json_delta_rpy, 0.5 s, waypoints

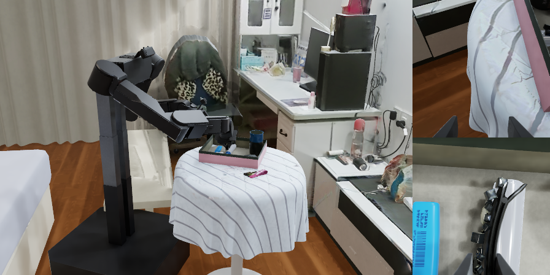R 430 185 39, -5 53 -85, 99 11 2, 16. L 274 342 93, 87 2 -50, 2 -100 -1, 36. Camera 993 -1662 788, -32 88 -34, 94 34 0

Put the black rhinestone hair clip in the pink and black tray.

{"right": {"position": {"x": -11.0, "y": 2.1, "z": -21.5}, "rotation": {"roll": -1.7, "pitch": 0.8, "yaw": 0.2}, "grip": 0.30}, "left": {"position": {"x": 0.3, "y": 0.0, "z": 0.1}, "rotation": {"roll": 0.0, "pitch": 0.0, "yaw": 0.1}, "grip": 0.35}}
